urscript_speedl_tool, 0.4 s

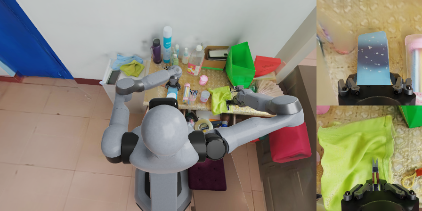R 518 1233 636, 0 95 30, 100 0 2, 16. L 92 1207 762, 3 98 18, 99 0 -17, 75. Camera 1254, -2 89 46, 100 2 0

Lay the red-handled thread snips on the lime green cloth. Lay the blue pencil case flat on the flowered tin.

speedl(in_tool([0.000, 0.000, 0.000, 0.00, 0.00, 0.00]), a=5) # right
rq_move(255) # right
speedl(in_tool([0.001, 0.001, -0.002, 0.00, 0.00, 0.00]), a=5) # left
rq_move(87) # left
